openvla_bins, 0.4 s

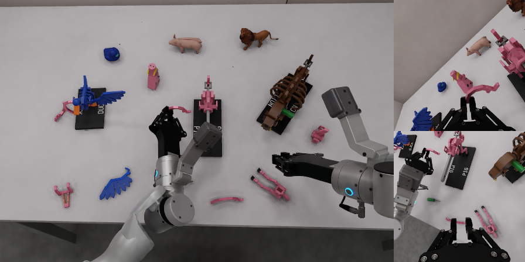R 161 52 679, -50 -11 86, 86 -16 48, 15. L -70 -48 852, -8 -82 57, 76 32 57, 5. Camera 848, -1 -41 -91

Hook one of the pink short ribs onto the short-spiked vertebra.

128 128 128 128 128 128 51 139 121 126 132 125 123 0
